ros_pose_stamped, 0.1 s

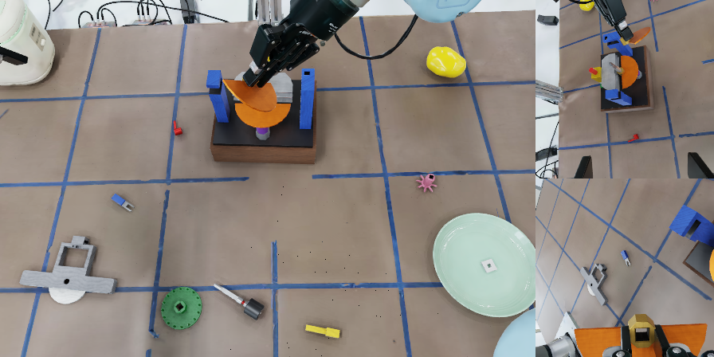R 574 10 319, -22 67 -71, 47 -56 -68, 22. L 520 254 492, 30 -41 -86, -93 7 -35, 81. Camera 177 -28 802, 42 4 -91, -1 -100 -5
right_pose: {position: {x: 0.5741, y: 0.0101, z: 0.3195}, orientation: {x: -0.883, y: -0.272, z: 0.007, w: 0.383}}
right_gripper: {position: 0.0221}
left_pose: {position: {x: 0.5204, y: 0.2543, z: 0.4918}, orientation: {x: 0.630, y: -0.731, z: 0.261, w: 0.021}}
left_gripper: {position: 0.0810}

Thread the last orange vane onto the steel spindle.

right_pose: {position: {x: 0.5879, y: 0.0109, z: 0.3029}, orientation: {x: -0.926, y: -0.214, z: 0.006, w: 0.312}}
right_gripper: {position: 0.0103}
left_pose: {position: {x: 0.5204, y: 0.2545, z: 0.4916}, orientation: {x: 0.630, y: -0.731, z: 0.261, w: 0.021}}
left_gripper: {position: 0.0813}
